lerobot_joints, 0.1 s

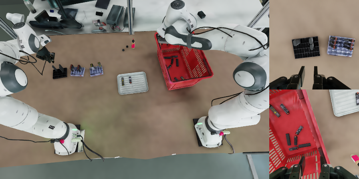R joints -6 9 37 -107 -13 121 -134, 557 -228 321, 16 0 -99, 15 99 3, 35. L joints -20 3 31 -127 -1 130 12, 522 644 213, 0 0 -100, 2 -100 0, 22. Camera -175 15 1166, 41 -1 -91, -5 -100 -1
{"right_j1.pos": -5.7, "right_j2.pos": 9.2, "right_j3.pos": 37.0, "right_j4.pos": -106.5, "right_j5.pos": -12.7, "right_j6.pos": 121.1, "right_j7.pos": -133.7, "right_grip.pos": 40, "left_j1.pos": -19.5, "left_j2.pos": 3.0, "left_j3.pos": 30.7, "left_j4.pos": -126.9, "left_j5.pos": -1.2, "left_j6.pos": 129.6, "left_j7.pos": 11.8, "left_grip.pos": 25}

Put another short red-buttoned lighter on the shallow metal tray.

{"right_j1.pos": -9.7, "right_j2.pos": 11.4, "right_j3.pos": 34.0, "right_j4.pos": -109.6, "right_j5.pos": -10.9, "right_j6.pos": 123.5, "right_j7.pos": -139.5, "right_grip.pos": 41, "left_j1.pos": -19.5, "left_j2.pos": 3.0, "left_j3.pos": 30.7, "left_j4.pos": -126.9, "left_j5.pos": -1.2, "left_j6.pos": 129.6, "left_j7.pos": 11.8, "left_grip.pos": 25}
